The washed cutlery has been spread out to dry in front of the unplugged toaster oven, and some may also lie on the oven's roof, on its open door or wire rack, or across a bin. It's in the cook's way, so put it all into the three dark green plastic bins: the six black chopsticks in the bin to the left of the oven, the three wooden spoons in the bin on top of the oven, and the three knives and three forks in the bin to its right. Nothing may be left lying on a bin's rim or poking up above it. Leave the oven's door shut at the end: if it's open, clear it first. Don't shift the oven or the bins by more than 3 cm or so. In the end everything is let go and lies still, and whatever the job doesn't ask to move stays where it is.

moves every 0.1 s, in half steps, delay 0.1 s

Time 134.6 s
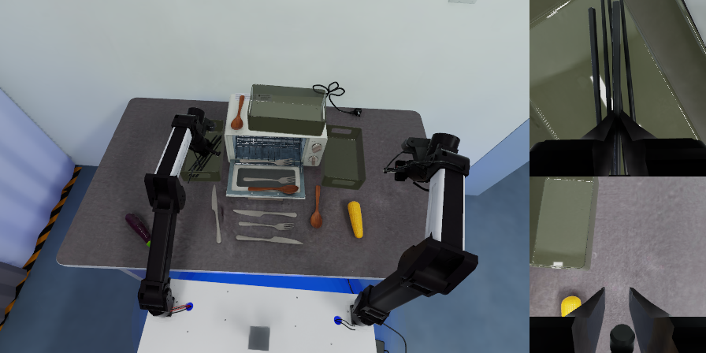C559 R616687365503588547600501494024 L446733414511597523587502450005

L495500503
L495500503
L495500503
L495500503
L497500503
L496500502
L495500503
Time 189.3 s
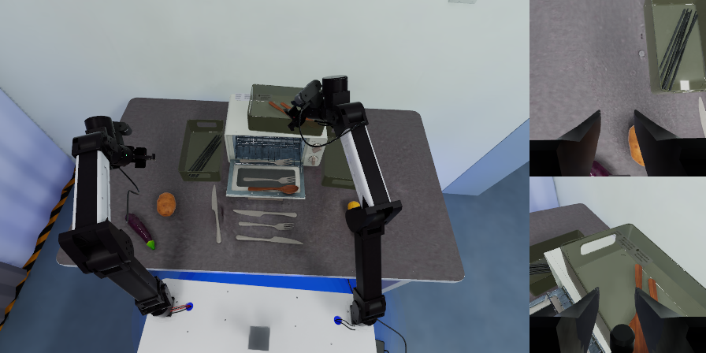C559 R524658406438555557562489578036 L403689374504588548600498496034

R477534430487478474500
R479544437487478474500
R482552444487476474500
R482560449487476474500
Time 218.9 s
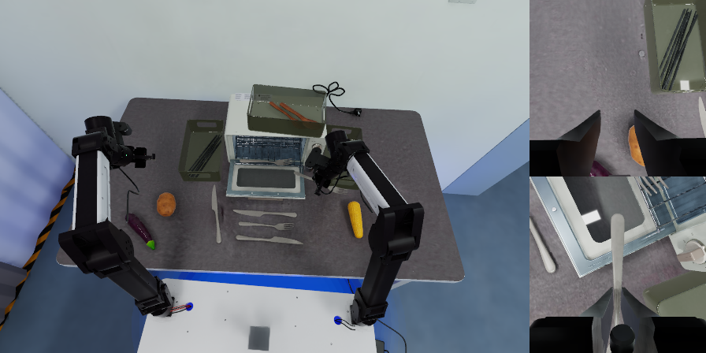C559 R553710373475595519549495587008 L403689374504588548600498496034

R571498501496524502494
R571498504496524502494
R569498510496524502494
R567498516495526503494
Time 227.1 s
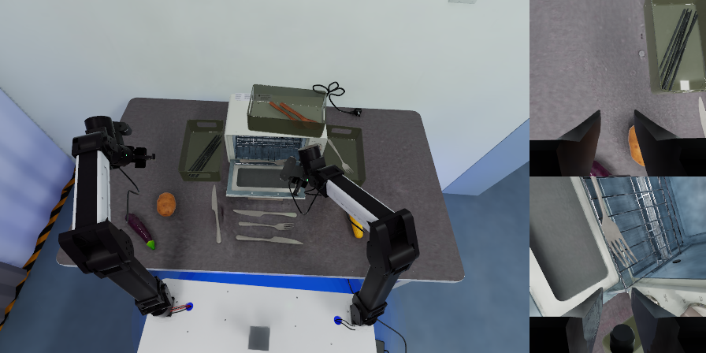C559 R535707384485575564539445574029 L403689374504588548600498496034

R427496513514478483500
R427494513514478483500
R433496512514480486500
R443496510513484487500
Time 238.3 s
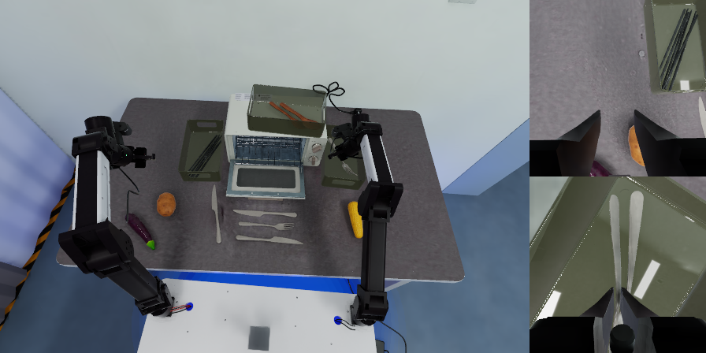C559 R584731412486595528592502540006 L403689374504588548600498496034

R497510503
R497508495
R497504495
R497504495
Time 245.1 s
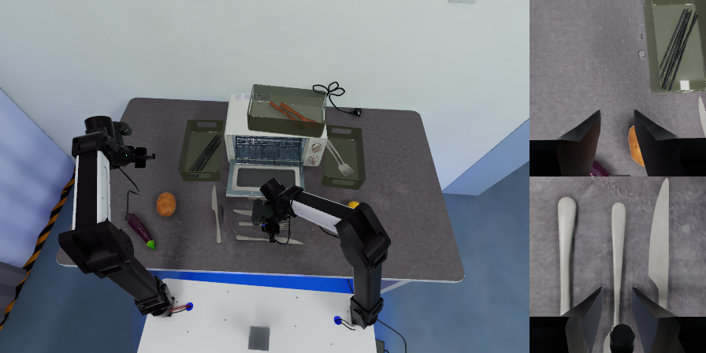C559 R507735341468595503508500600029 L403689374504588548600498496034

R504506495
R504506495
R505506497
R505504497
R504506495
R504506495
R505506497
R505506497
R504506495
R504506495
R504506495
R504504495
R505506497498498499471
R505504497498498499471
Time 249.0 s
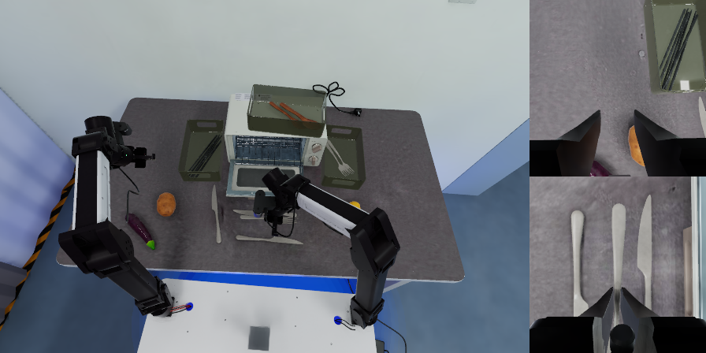C559 R509721342468595503511501599007 L403689374504588548600498496034

R568476527501522498494
R571482524500522497494
R569484523500522500494
R569484523500524500494
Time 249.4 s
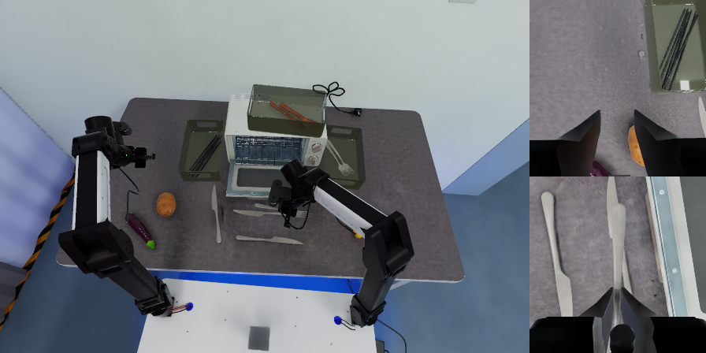C559 R522718349469595509525499597007 L403689374504588548600498496034

R569484526500524500494
R569486523500524500494
R569488523498524499494
R569486523498524499494
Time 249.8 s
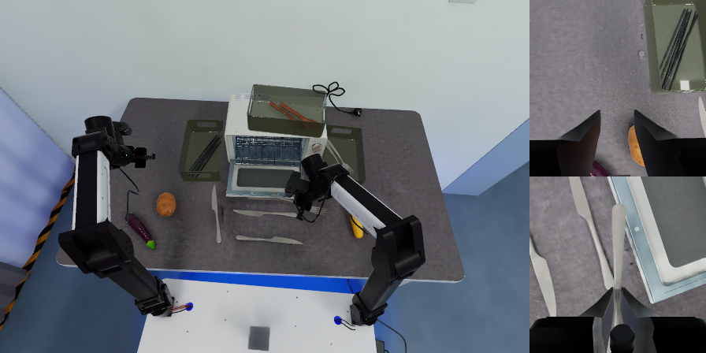C559 R536715354471595514540498592007 L403689374504588548600498496034

R571486524500522500494
R569482526500522500494
R568482527501522498494
R567484526501522498494
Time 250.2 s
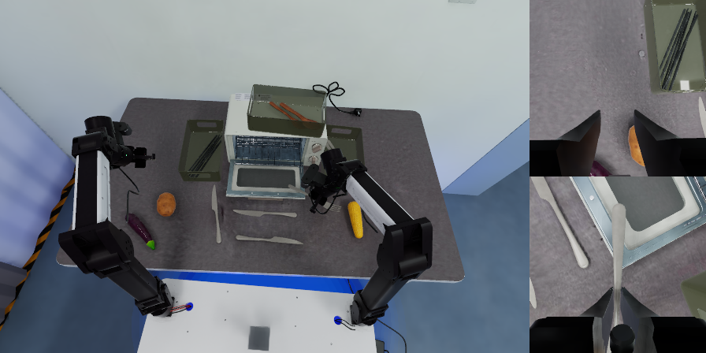C559 R551713360474595519555498583007 L403689374504588548600498496034

R568488527500524500494
R567488529500524500494
R566488530498522499494
R566488530498522499494
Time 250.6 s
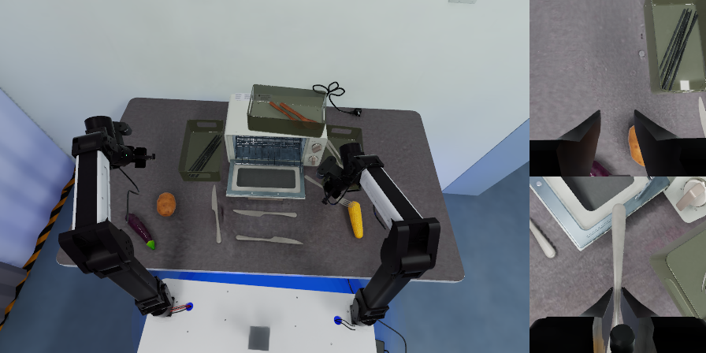C559 R564712366478595523567497574007 L403689374504588548600498496034

R564490532498522499494
R563490533498522499494
R558492540497522500494
R556494546496524499494
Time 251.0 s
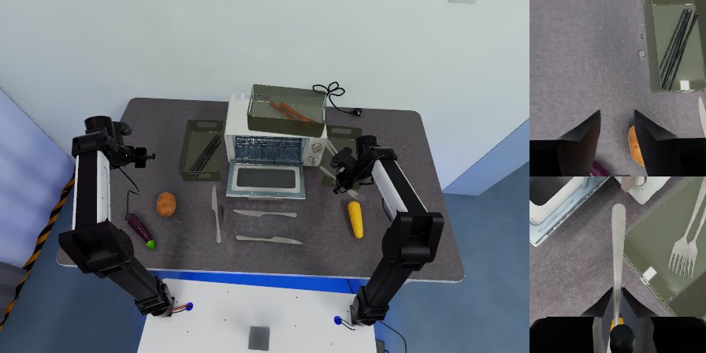C559 R577710374482595526577497563007 L403689374504588548600498496034

R542496553496522499494
R533498558496520499494
R521502563496518499494
R515506564496518499494
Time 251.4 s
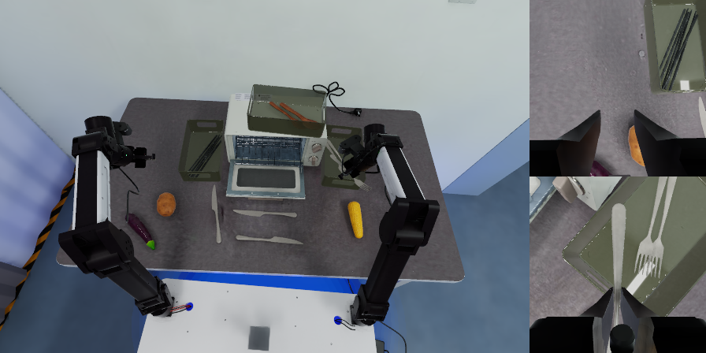C559 R583710384486595527584497554007 L403689374504588548600498496034

R506512562497516500494
R501516562497514500494
R496524561499512502494
R495532560499510502494
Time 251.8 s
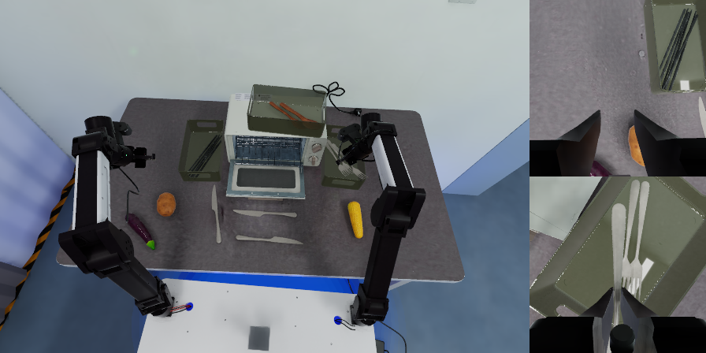C559 R585714399489595528589497545007 L403689374504588548600498496034

R496540556500508503494
R497544552503506503494
R499544543503504503494
R500538538506502502494
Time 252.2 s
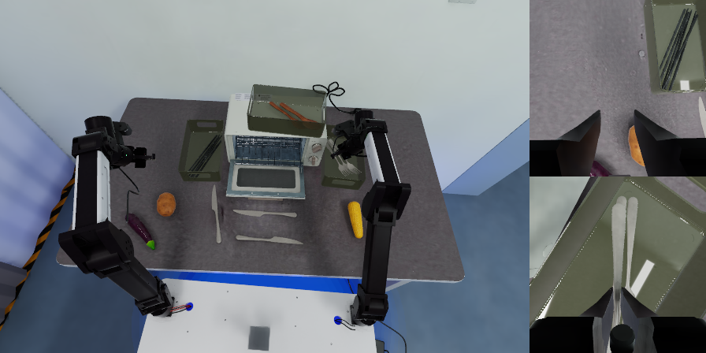C559 R584723409489595530591497542007 L403689374504588548600498496034

R499532533506502502494
R499516520
R499512517
R499512517503500503494
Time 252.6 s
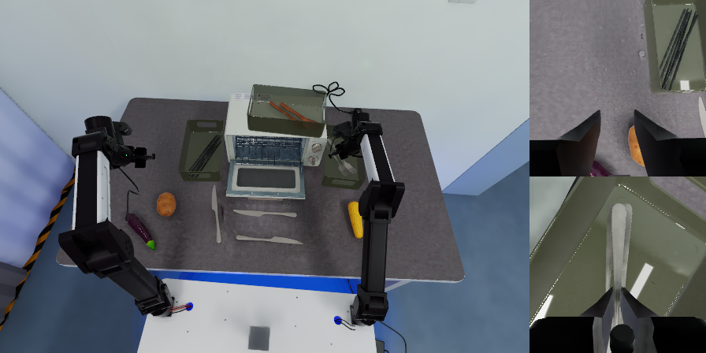C559 R585728413489594532591497541007 L403689374504588548600498496034

R498518512
R500516510503498503494
R498510512
R500510513
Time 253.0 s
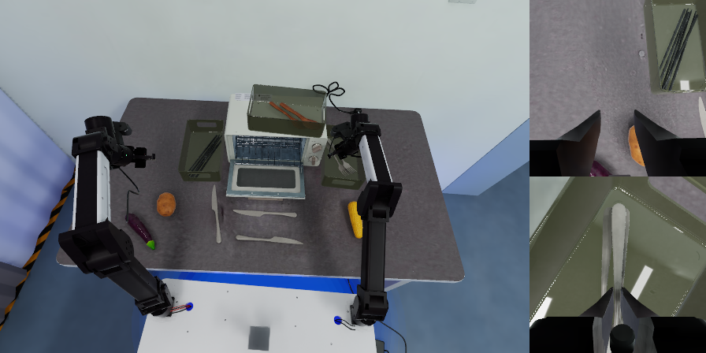C559 R585731416489594533591497541007 L403689374504588548600498496034

R498510512
R498514509
R499508502
hold
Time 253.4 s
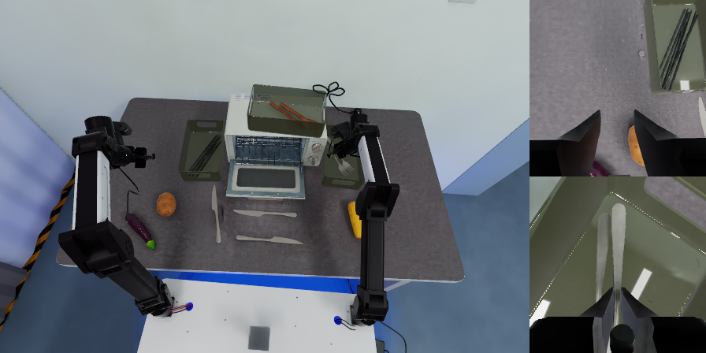C559 R585733418489593534591496541007 L403689374504588548600498496034

hold
hold
R498498499502498501524
R498500499502500501524
R499498502502500501518
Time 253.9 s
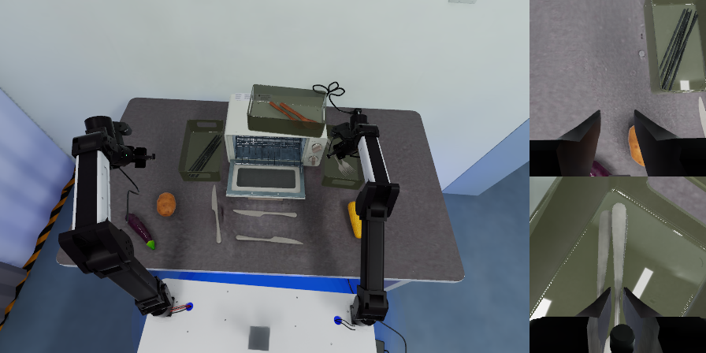C559 R585734417488593534591497541027 L403689374504588548600498496034

R500494503
R500494500
hold
hold
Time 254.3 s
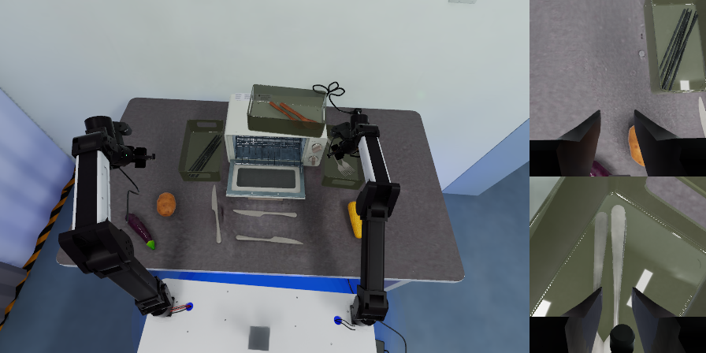C559 R585733418488593535591497541029 L403689374504588548600498496034

R496484492500496500500
R493472484499492502500
R485456467500486503500
R480450452499482504500
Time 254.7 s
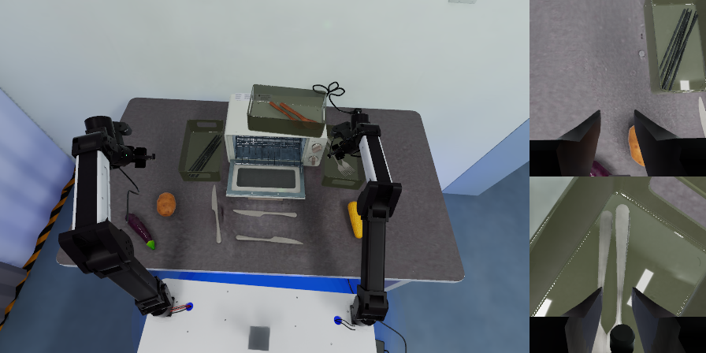C559 R584730416486593533590498543029 L403689374504588548600498496034

R475448449502480504500
R472452449503480503500
R466458447502478504500
R463460447500478503500
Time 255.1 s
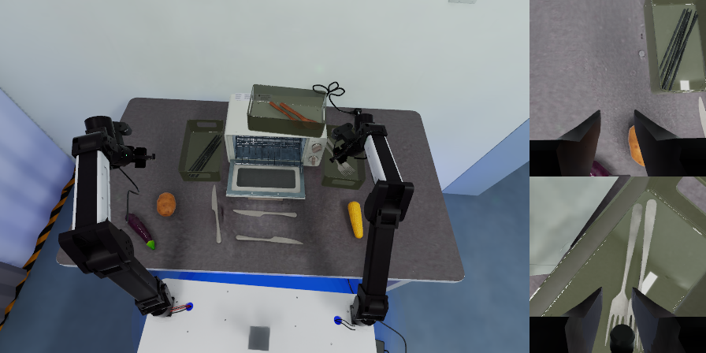C559 R579720404480593531584500554029 L403689374504588548600498496034

R462462446500478503500
R459466443499478502500
R454472442499478502500
R453478441499478502500
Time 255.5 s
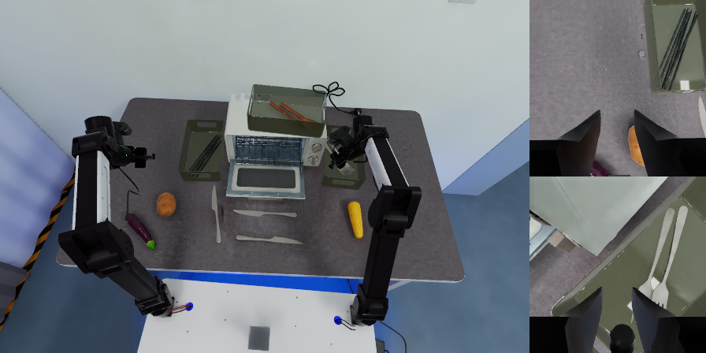C559 R572714394475593528576501565029 L403689374504588548600498496034

R450484441500480500500
R449488443500480500500
R446494446500480500500
R445498447502480501500
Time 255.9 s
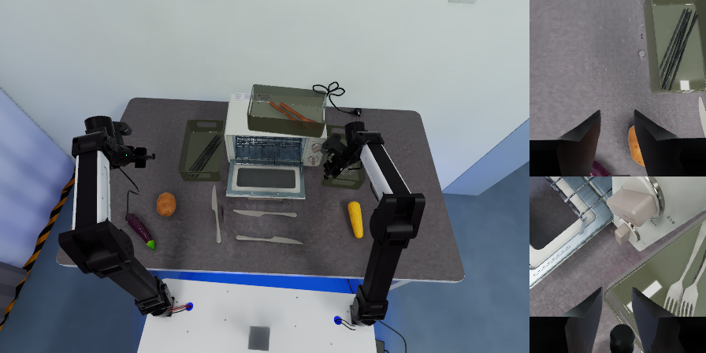C559 R563712384472593524569502573029 L403689374504588548600498496034

R446500449503480500500
R445500450503480500500
R445502450501480498500
R446506449501482498500
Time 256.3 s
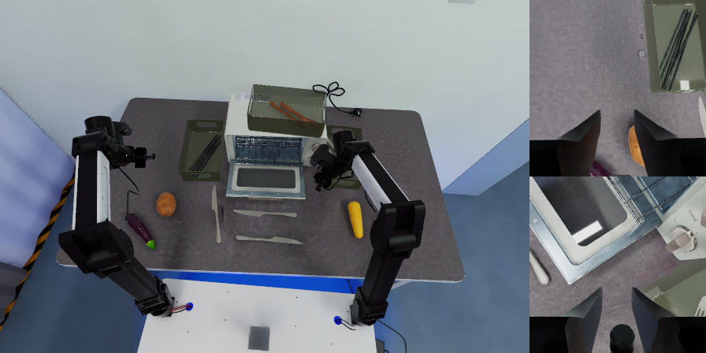C559 R553712374469593520559502581029 L403689374504588548600498496034

R446508449501482498500
R448506450501482498500
R448506450501482498500
R448508450503482497500
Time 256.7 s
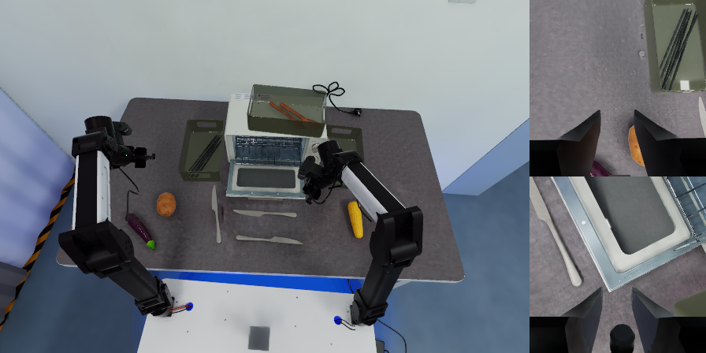C559 R541714363467593515547502588029 L403689374504588548600498496034

R448508450501482496500
R450508451501484496500
R450508451501484498500
R450510451501484498500
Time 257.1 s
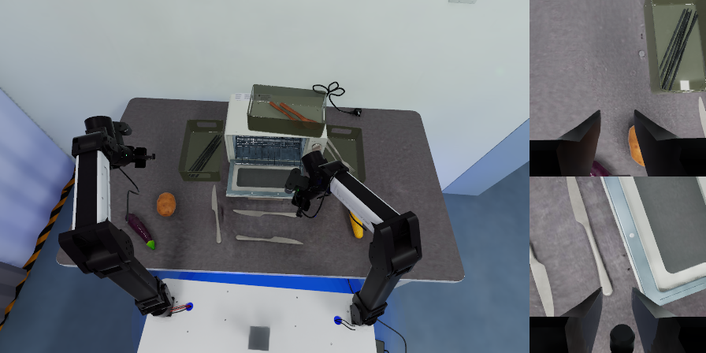C559 R532716355467594512537501593029 L403689374504588548600498496034

R450510451501484498500
R450508451501486498500
R450508451501486498500
R450508451500484497500
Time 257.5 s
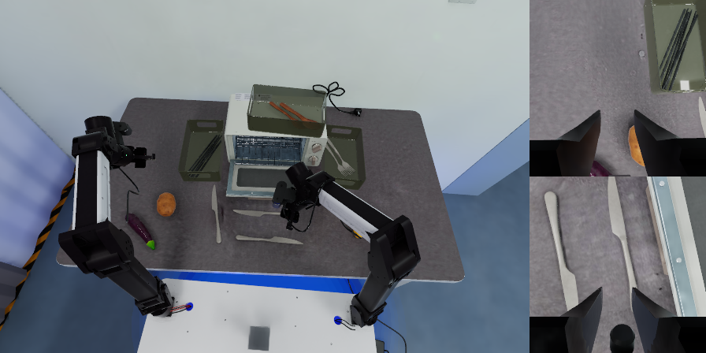C559 R520718344466594508525501597029 L403689374504588548600498496034

R448510450500484497500
R450512451501484496500
R451516450501486496500
R451516450500486497500
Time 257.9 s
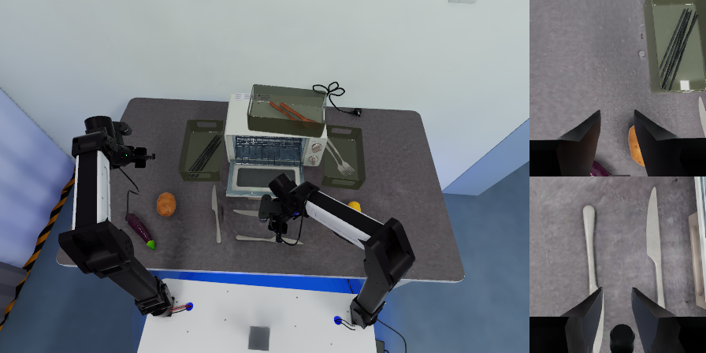C559 R511720335467594504514501599029 L403689374504588548600498496034

R462524461501488498500
R473532476501492498500
R489540491
R497540497
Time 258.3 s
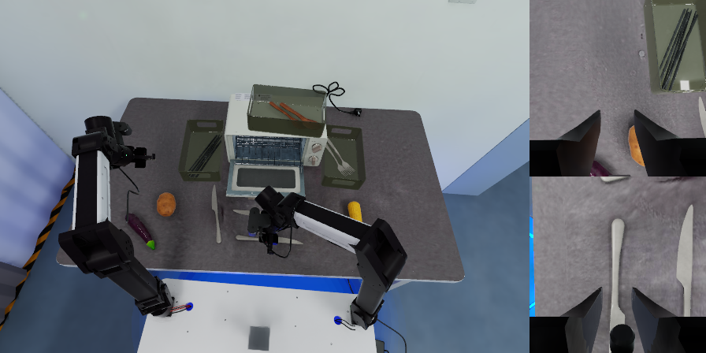C559 R504725328468595501506501600029 L403689374504588548600498496034

R499534502
R499522502
R500518503
R502518501
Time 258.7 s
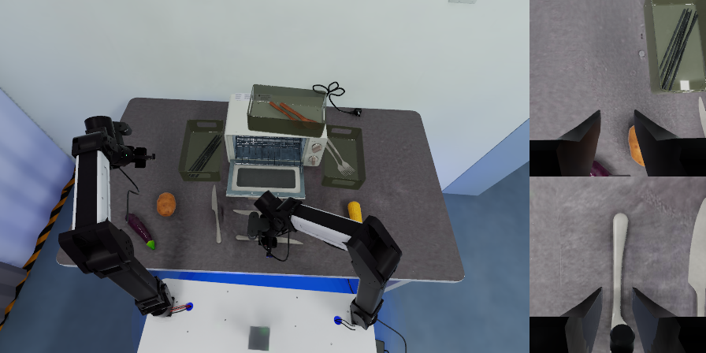C559 R504731328468595501506501600029 L403689374504588548600498496034

R502518501
R502518501
R502516501
R502516501
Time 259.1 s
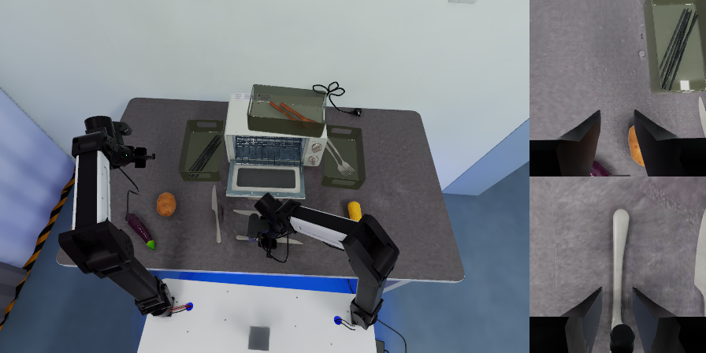C559 R504734328468595501506501600029 L403689374504588548600498496034

R502512501
R502506501
R502504501
R503504500
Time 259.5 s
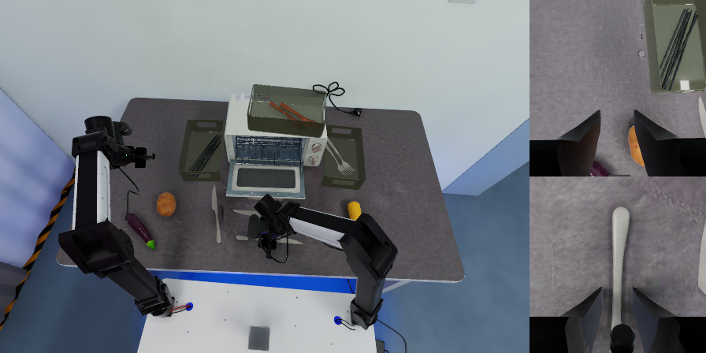C559 R503735328467595502506500600029 L403689374504588548600498496034

R503504500
R503504500
R503504500
R503504500
R503502500
R503502500
R503502500
R503502500
R503502500
R503502500
R503502500500500500471
R503502500500500500471
R504502498498500499483
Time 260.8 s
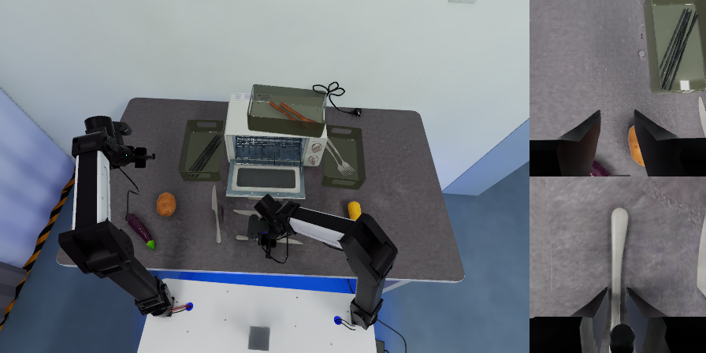C559 R503735328467594502507500600012 L403689374504588548600498496034

R504502498500500497489
R504502498500500497489
R504502498500500497489
R504486498
R504470498
R501434498
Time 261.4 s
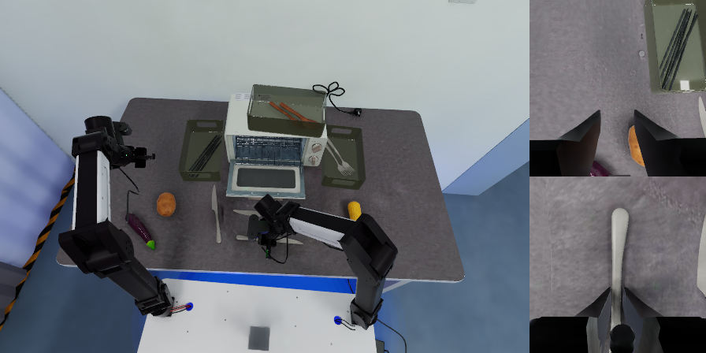C559 R505735328470595502507500600012 L403689374504588548600498496034

R496402502
R493424502
R498468496
R499494494
